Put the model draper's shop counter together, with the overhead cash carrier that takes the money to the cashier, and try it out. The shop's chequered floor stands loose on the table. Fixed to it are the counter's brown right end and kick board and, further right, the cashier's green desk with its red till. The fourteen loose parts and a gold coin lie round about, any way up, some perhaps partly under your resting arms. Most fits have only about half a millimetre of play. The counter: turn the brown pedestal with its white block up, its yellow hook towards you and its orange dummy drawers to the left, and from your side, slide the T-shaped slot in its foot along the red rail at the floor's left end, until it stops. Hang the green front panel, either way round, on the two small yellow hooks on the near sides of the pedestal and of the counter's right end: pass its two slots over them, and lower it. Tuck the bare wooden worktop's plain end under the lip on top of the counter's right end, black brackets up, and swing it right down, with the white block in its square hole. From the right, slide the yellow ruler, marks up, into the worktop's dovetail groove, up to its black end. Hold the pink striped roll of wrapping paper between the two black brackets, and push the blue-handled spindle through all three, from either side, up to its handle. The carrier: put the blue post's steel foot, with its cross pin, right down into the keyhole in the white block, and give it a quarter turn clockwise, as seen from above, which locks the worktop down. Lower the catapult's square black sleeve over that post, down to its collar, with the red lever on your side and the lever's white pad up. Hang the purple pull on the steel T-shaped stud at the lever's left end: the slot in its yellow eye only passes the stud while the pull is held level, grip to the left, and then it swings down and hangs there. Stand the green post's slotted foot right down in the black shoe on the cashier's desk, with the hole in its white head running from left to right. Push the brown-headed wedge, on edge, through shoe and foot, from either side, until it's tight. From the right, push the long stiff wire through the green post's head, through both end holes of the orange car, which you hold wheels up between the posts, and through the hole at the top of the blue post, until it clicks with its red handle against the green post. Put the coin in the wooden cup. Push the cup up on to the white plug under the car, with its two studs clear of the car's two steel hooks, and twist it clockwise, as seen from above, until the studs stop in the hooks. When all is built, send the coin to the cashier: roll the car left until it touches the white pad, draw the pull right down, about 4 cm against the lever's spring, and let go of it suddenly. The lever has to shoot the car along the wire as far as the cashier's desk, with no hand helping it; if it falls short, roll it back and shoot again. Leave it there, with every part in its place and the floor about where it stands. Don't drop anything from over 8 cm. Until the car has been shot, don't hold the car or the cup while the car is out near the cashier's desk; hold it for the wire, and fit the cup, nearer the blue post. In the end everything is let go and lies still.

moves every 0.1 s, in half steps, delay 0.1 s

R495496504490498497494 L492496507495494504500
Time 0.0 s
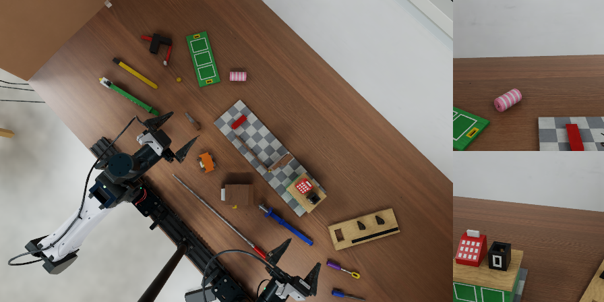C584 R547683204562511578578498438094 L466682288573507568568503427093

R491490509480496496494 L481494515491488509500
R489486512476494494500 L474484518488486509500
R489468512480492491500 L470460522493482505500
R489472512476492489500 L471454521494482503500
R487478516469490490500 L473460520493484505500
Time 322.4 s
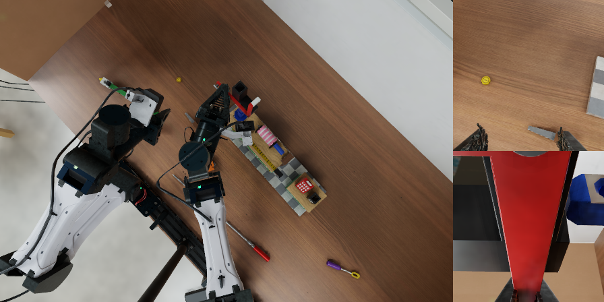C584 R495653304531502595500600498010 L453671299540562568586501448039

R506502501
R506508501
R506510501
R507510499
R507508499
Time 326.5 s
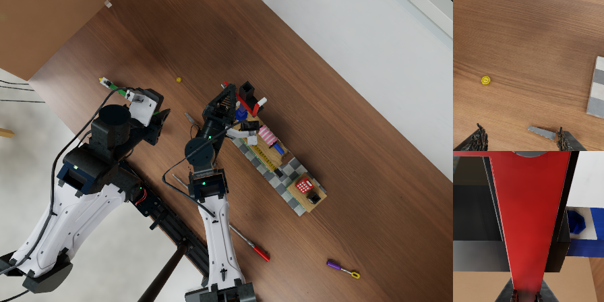C584 R499656306535503594499600497010 L453671299540562567586501448039

R500478500
R501482498
R501488498
R498496499
hold
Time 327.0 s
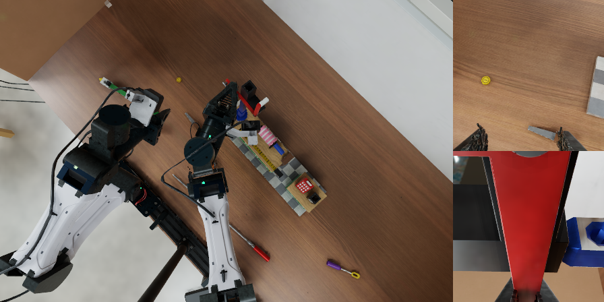C584 R500653306537501593499600499010 L453671299540562567586501448039

R496498500
R496498500
R496498500
R496498500
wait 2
R489498499
R483498498498496499491
R479496498
R479496498
R478496499498494499491
R477496501499492502491
R486494501500494500491
R493490501502496501491
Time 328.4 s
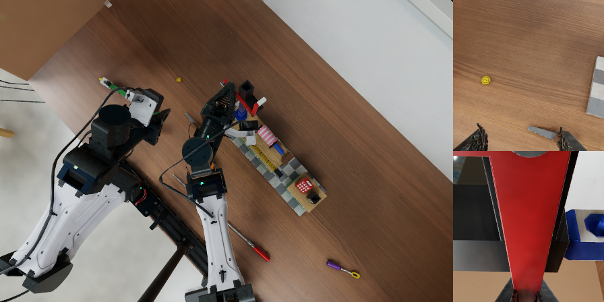C584 R498654306536502593499600499010 L453671299540562567586501448039

R493490501
R493490501
R493490501
R493492501
R493492501
R494492499
R496494500
R496496498
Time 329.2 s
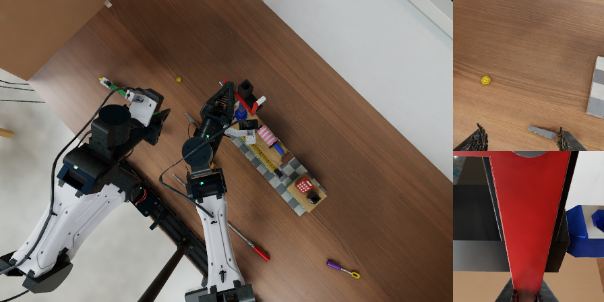C584 R498653306535501594499600499010 L453671299540562567586501448039

R496496498
R498496499
R498496499
R498496499
R499496497
R498496499
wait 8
R509510496498504499491
R514518494
R517526493496506498491
R520532493495506497491
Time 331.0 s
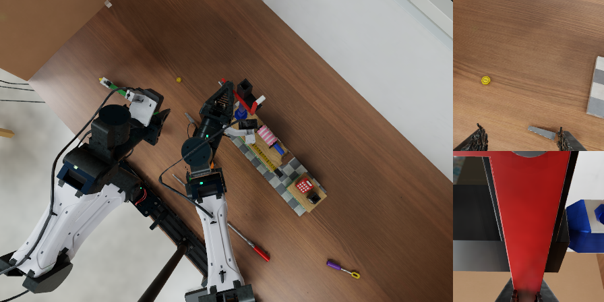C584 R497653306534501594498600499010 L453671299540562567586501448039

R522536494492506498491
R514526496496504498491
R507512499500502500491
R507512499
R508514498
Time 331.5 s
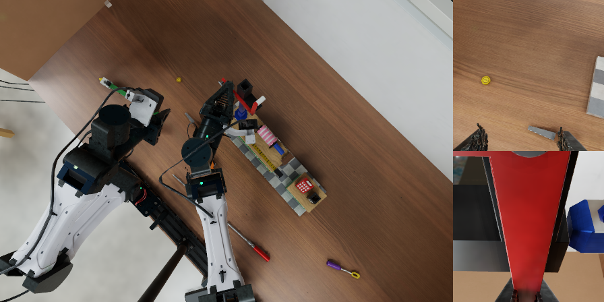C584 R497653306534500594498600500010 L453671299540562567586501448039

R510516499
R510516499
R508516498
R510516499
R508518498
R507518499
R507518499
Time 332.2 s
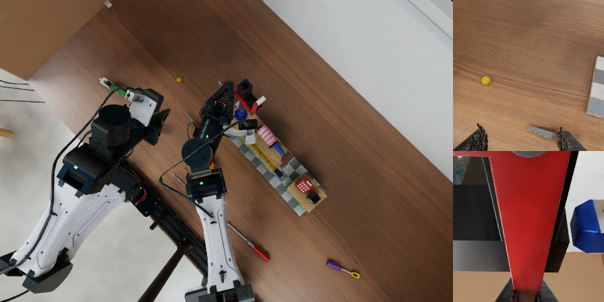C584 R497653306534500594498600501010 L453671299540562567586501448039

R507514499
R504512500
R503508499
R503508499
R502506501
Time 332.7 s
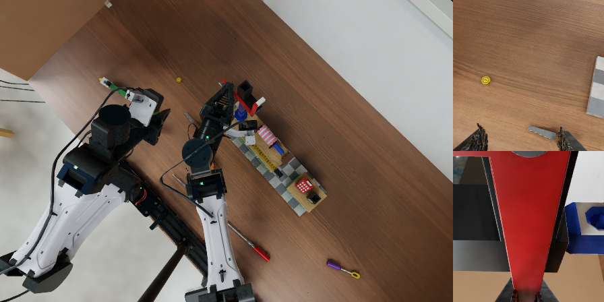C584 R498654306534501594498600500010 L453671299540562567586501448039

hold
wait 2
R499508502498500499508
R499514502494500499500
R501516503
R501518503
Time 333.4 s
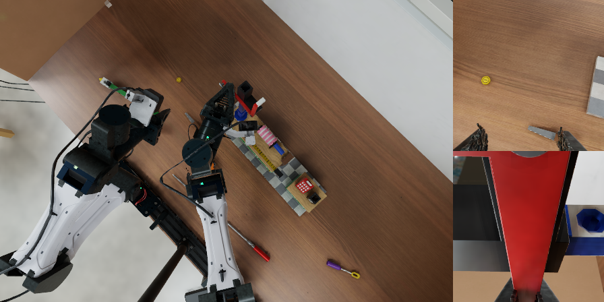C584 R498655305535502594498600499010 L453671299540562567586501448039

R499520502500500500500
R499526502
R498532504
R498538504
R499540506
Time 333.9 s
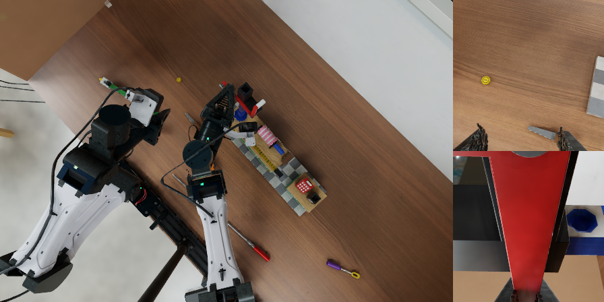C584 R498655305535500594498600501010 L453671299540562567586501448039

R499546506
R498550508496500500500
R498554508
R498556508
R498554508494500499500
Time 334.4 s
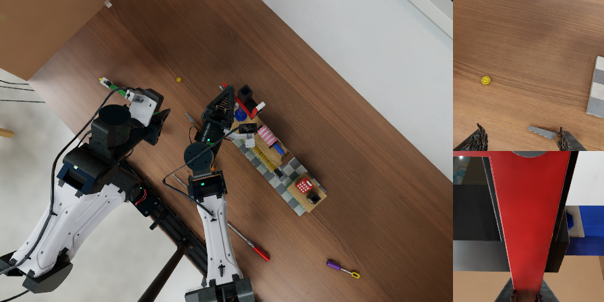C584 R498658305535499594497600502010 L453671299540562567586501448039

R498552508
R498554508494500499500
R499556506492500498500
R499564506490500497500
R498570508490500497500
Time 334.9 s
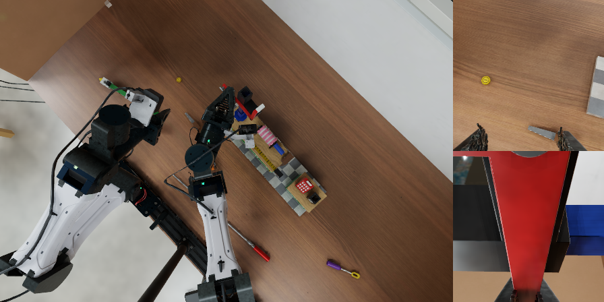C584 R498659305535496594497600505010 L453671299540562567586501448039

R497576510488500496500
R497578510486500497500
R497584510483500498500
R497590510483500498500
R497594510483500498500
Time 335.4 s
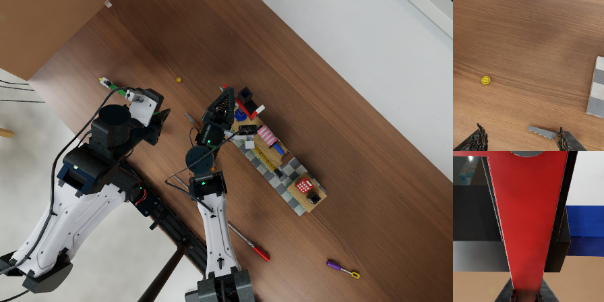C584 R498659305535494593497600508010 L453671299540562567586501448039

R497600510483500498500
R500500500500500500500
hold
R500504500
R499506502
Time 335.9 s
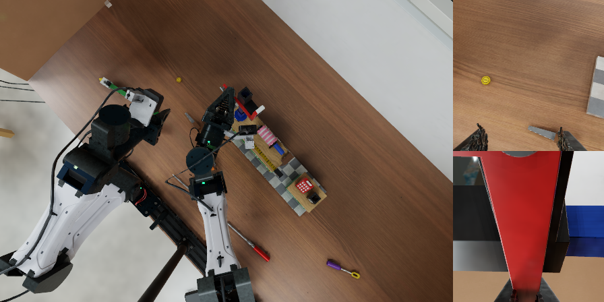C584 R498659305535492593498600509010 L453671299540562567586501448039

R500504500500500500500
R500502500
R500500500
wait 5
R500494500
R500488500497500501500
R500482500
R499474502499498502500
R499468502501498503500
R499460502503498504500
R497448501504496505500
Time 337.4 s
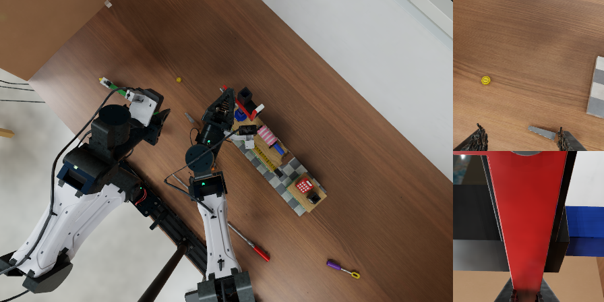C584 R498661305535498594499600502010 L453671299540562567586501448039

R497446501509498505500
R496446500512496504500
R496454503511496501500
R496460503510498503500
R496466503508498502500
R496470503506498501500
R496476503506498501500
R496482503
R496488503504498500500
R498494504502498501500
R498500504
R495506504500498500500
R495512504498496499500
R495518504
R495524504496498498500
R495530504494498499500
R495536504494498499500
R495540504
R495546504496498498500
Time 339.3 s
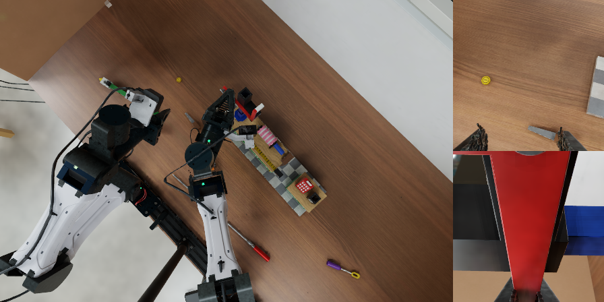C584 R498662304535502594498600499010 L453671299540562567586501448039

R497548505
R497556505494498499500
R497558505492498498500
R497560505492498498500
R496564507492498498500
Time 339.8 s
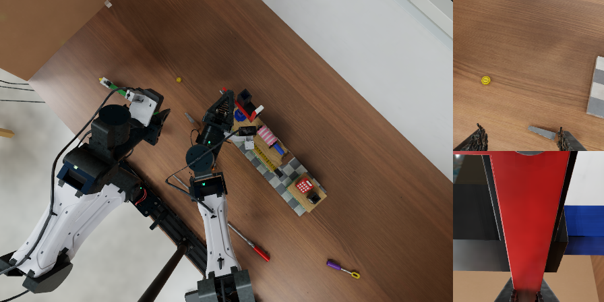C584 R498663304534499594498600501010 L453671299540562567586501448039

R499564506490500497500
R497564505490500497500
R497558505492500498500
R499556506494500499500
R500556504494500499500
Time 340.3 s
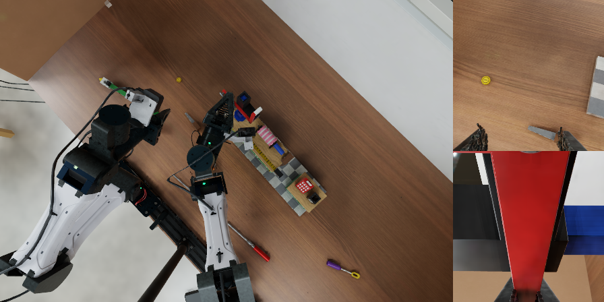C584 R498668304534501594498600500010 L453671299540562567586501448039

R500550504494500499500
R498550504494500499500
R498550504494500499500
R498554504494500499500
R500554504495500497500
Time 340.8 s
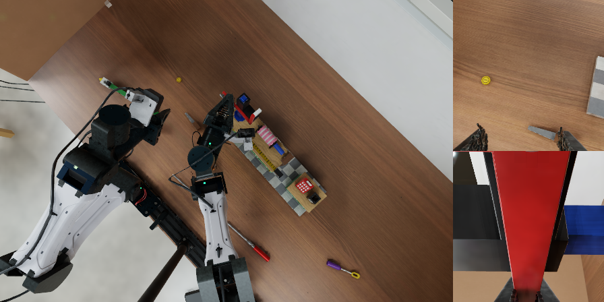C584 R498671304534501594498600500010 L453671299540562567586501448039

R500552504495500497500
R499552502492500498500
R499550502494498499500
R499550502
R498556504494500499500
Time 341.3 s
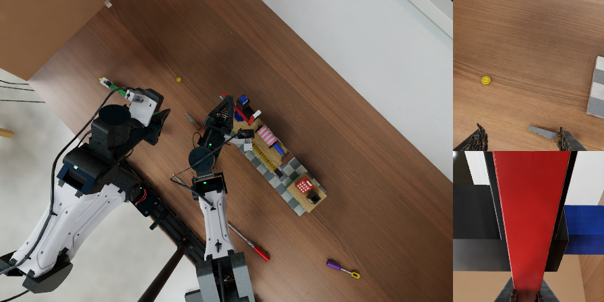C584 R498674304534500594498600501010 L453671299540562567586501448039

R498558504492500498500
R498556504492500498500
R501552503
R501552503496500498500
R498550504
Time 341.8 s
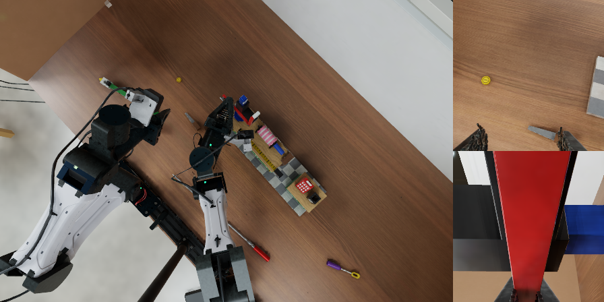C584 R498678304534501594498600500010 L453671299540562567586501448039

R498546504496500498500
R498536504498500499500
R501532503
R501532503
R499532502
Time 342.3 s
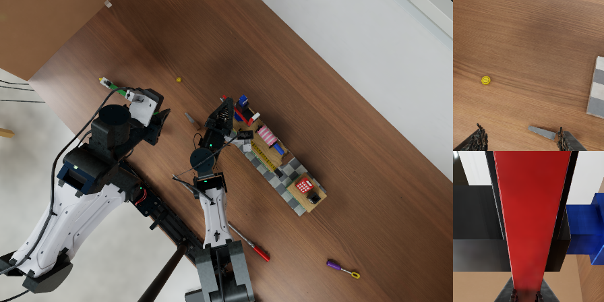C584 R498680305534499594497600502010 L453671299540562567586501448039

R498532504
R498528504
R497512501
hold
hold
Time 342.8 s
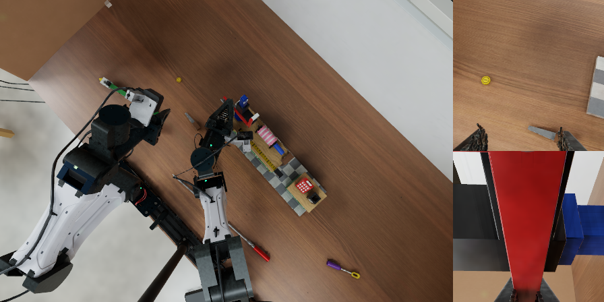C584 R498683305535500594498600501010 L453671299540562567586501448039

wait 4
R498502499500498500529
R496500500500500500529
R496494500502500501515
R499484502
R494458477507502499500
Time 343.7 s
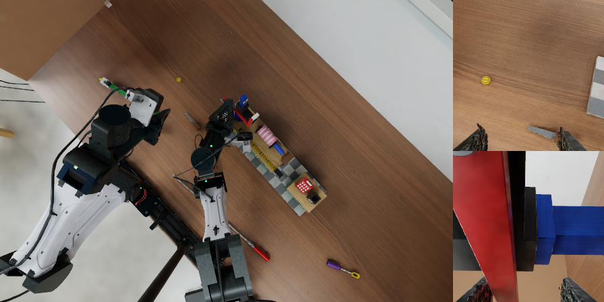C584 R498686304535502594498600499038 L453671299540562567586501448039

R486436449513504498500
R481432433511504497500
R478422427509504496500
R525404420503514490500
R573380415500524484500
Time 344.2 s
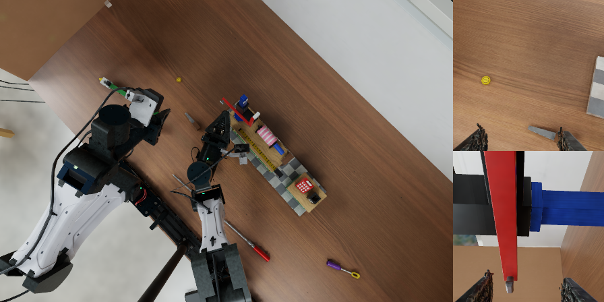C584 R495686295534503594501600496038 L453671299540562567586501448039

R608362406496530478500
R620362399494532474500
R631392396486534472500
R634416395478534470500
R634442399473530470500
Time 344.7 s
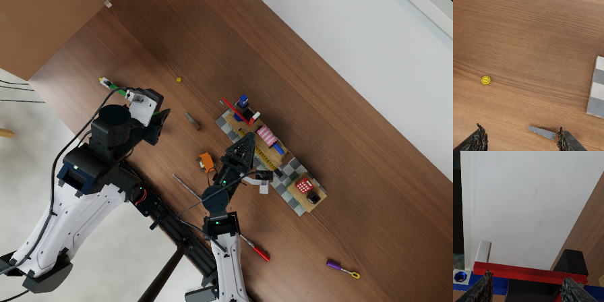C584 R514671276548509587514597482038 L453671299540562567586501448039

R630454402470526470500
R627470400466526475500
R623480398462524477500
R620488396460524481500
R616494394459522483500
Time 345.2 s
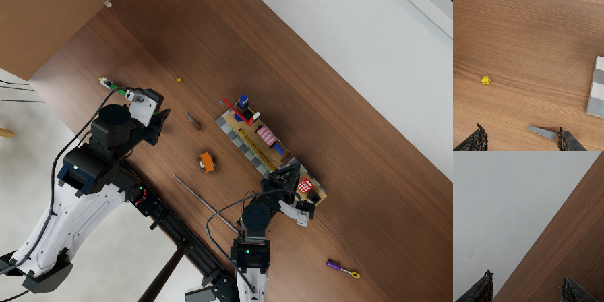C584 R545673253569527567521582446038 L453671299540562567586501448039

R607500390459522487500
R602506387457520491500
R596492390462520495500
R594480394465520497500
R584484391467518503500
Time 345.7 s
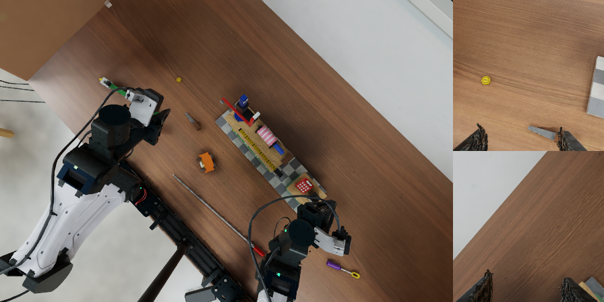C584 R568682228579548539507555417038 L453671299540562567586501448039

R580486389467518507500
R572500384467518514500
R567512384466518520500
R558522384470518527500
R555528386472520530500
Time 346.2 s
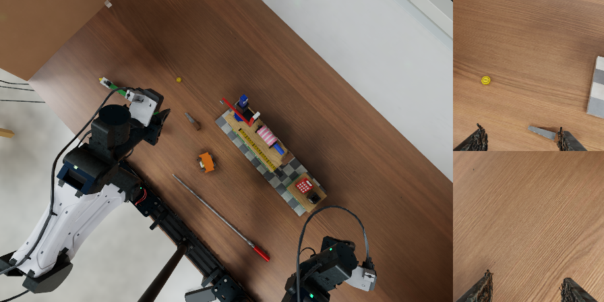C584 R581694198570571505482525405038 L453671299540562567586501448039

R556542392479522534500
R563550400486526534500
R552564437492522527500
R538574473496516520500
R528536499501508507500
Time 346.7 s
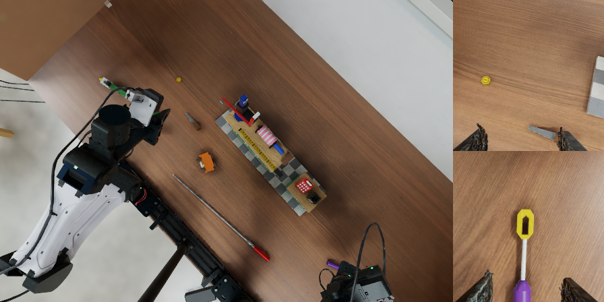C584 R587711178546587483461503408038 L453671299540562567586501448039

R527496508505504496500
R532464508508504486500
R532460508506504485500
R530462507506504485500
R530462507506504485500
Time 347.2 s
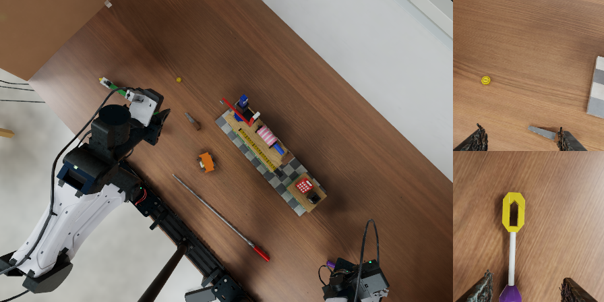C584 R587718178541589481460499408038 L453671299540562567586501448039

R525466504504504488500
R517472502503504490500
R509480500501502494500
R504488497
R502492496
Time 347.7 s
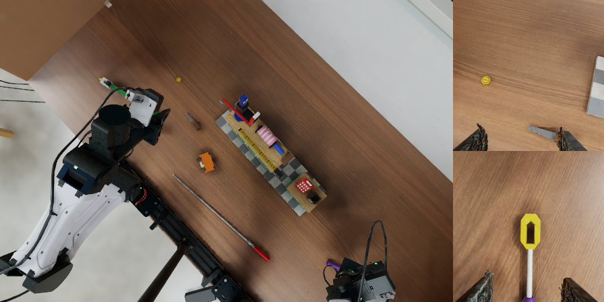C584 R591714179545588483459503409038 L453671299540562567586501448039

R501496498
R499496497
hold
hold
hold
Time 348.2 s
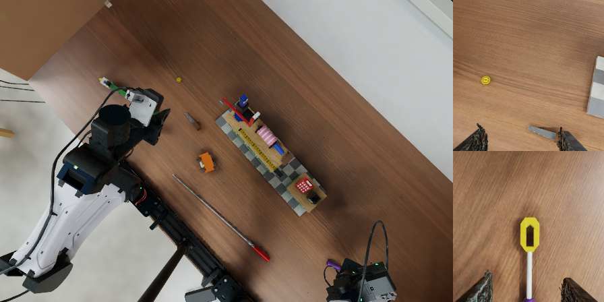C584 R591713179546587482459503409038 L453671299540562567586501448039

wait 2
R506524494499496502500
R510544490496494503500
R508558486494492506500
R495576484492492514500
R491578484493492517500
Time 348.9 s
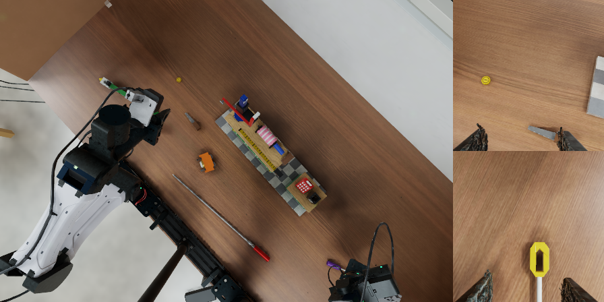C584 R596715178550585483459506409038 L453671299540562567586501448039

R489570487494494515500
R487566491497494514500
R483560493497494514500
R483556493499496515500
R484554496500498513500
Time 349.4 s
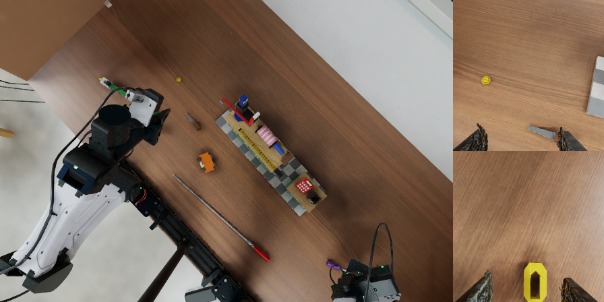C584 R598719176550585482459504409038 L453671299540562567586501448039

R490552497501498510500
R494548499501498510500
R488546498501498512500
R487542500501498512500
R487536502501498510500
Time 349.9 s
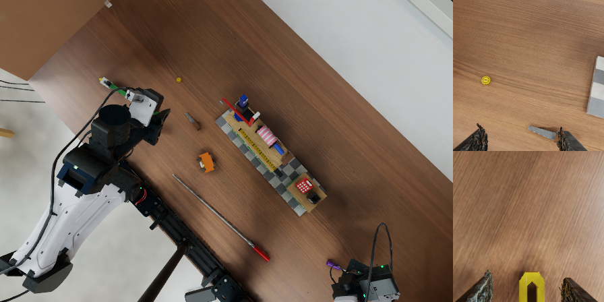C584 R599722176549585481458504409038 L453671299540562567586501448039

R487534502502498508500
R487532502502496508500
R487534502501496510500
R484532500501498510500
R487522500501498507500
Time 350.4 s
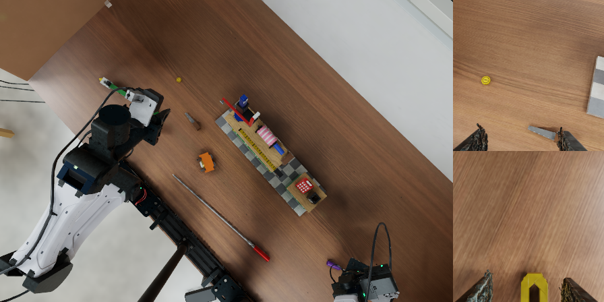C584 R599725176547586482458504409038 L453671299540562567586501448039

R489512499
R492508498
R496504498
hold
hold
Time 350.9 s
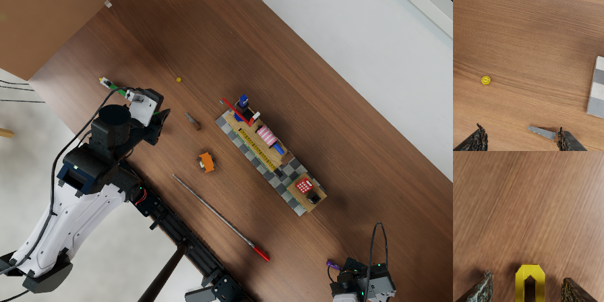C584 R598726176546587483459504409038 L453671299540562567586501448039

hold
R498500499500500500461
R498500499500500500461
R500500500500500500486
R500500500500500500486
R500500500500500500486
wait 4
R508452507507502495490 L532500513506506494500
R517404516514506491490 L566500524510512490500
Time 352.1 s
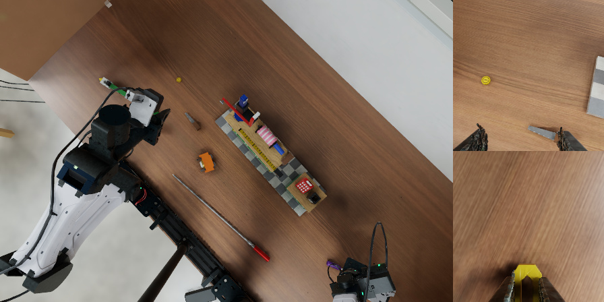C584 R598726176545587483459503409014 L453671299541561568586501448039

R492398561532504499490 L612518515513522484500
R478400608551502502490 L637542499509528484500
R433436632566506522490 L642552468505530482500
R398462647574508540490 L637554449503530481500
R369478634570516556490 L626554422502532479500
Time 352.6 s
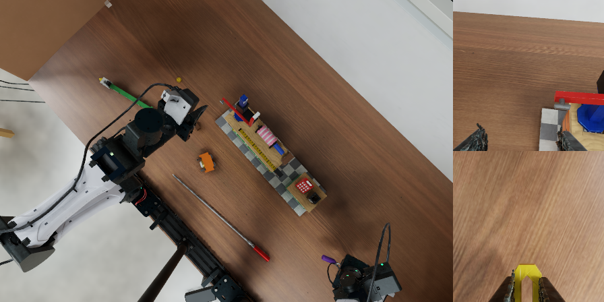C584 R587718186531595498456513411014 L481671300564543564572496431039

R352484622564522566490 L615554405501532478500
R348470613559528573490 L597552384497534476500
R343460606552530576490 L583552372494534477500
R341446596545532581490 L562548361490534476500
R341436589539534584490 L546546352488534475500
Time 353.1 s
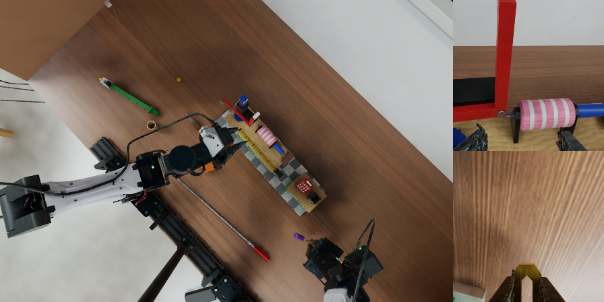C584 R558717204488596526437513424014 L506676278588522543546486413039

R346424576529536589490 L522540346486536476500
R349414566523536592490 L505540344483536477500
R359408556514534592490 L483532341479540480500
R367404549508532591490 L472532342477544483500
R401420535504526573490 L476522371482536488500
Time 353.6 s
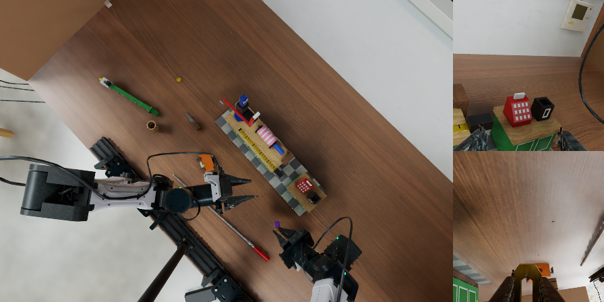C584 R528705215443570543424475440014 L510678239600498508507469405039

R430436524502518556490 L489520399485530494500
R460456515503512533490 L494516444491516500500
R475468514504506518490 L495512475496506503500
R481476510503504511490 L496506491
R485480508504502509490 L497504494
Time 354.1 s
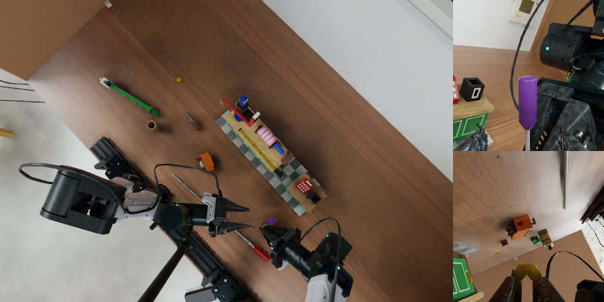C584 R521700217434558548426459447014 L509680228600495496495464407039

R486482506503500506490 L497504494
R487482507504500505490 L497504494
R488484505 L498504495
R492486502 L497504496
R496492500
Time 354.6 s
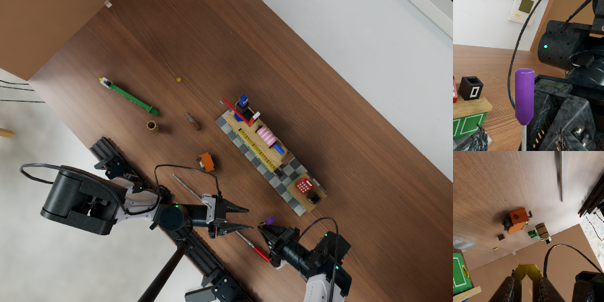C584 R520698218433555549427458446014 L509680227600496496495463407039

hold
hold
hold
L524502502502504501500
L542504502504504502500
L551496502504506500500
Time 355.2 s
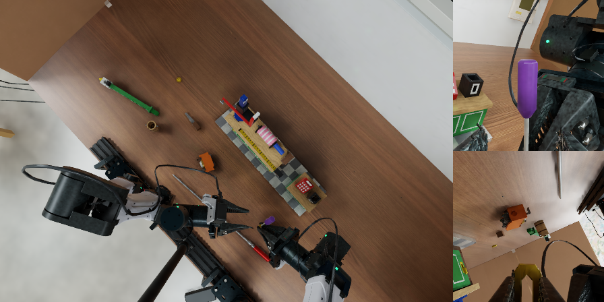C584 R520697218432555549427458446014 L511682227600498496496464407039

L550486500504506497500
L545486497502504496500
L542490498
L537490499
L529488502
